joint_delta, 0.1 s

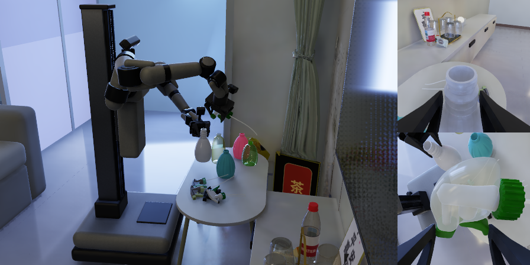R joints -71 69 -50 -108 35 56 -84, 405 -201 384, -15 51 -85, 86 -36 -36, 55. L joints -9 74 -50 -131 34 -20 -22, 327 17 216, 30 -95 -11, -95 -30 3, 39. Camera 501 -1749 876, -10 93 -34, 99 11 0

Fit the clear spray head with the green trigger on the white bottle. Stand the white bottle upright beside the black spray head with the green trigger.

R485460529534633641488486 L483366514560483580467479
